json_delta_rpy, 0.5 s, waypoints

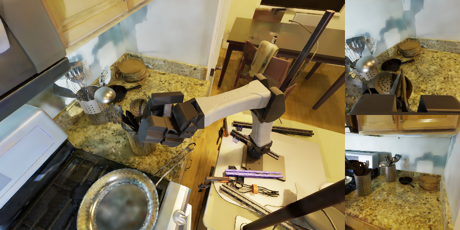R 444 125 242, 66 -72 -20, -75 -63 -21, 5. Camera 242 491 704, 22 -63 -75, -94 -33 0

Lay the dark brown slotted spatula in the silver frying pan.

{"arm": {"position": {"x": -37.5, "y": -38.2, "z": 191.1}, "rotation": {"roll": -4.5, "pitch": -4.2, "yaw": 0.6}, "grip": 0.00}}
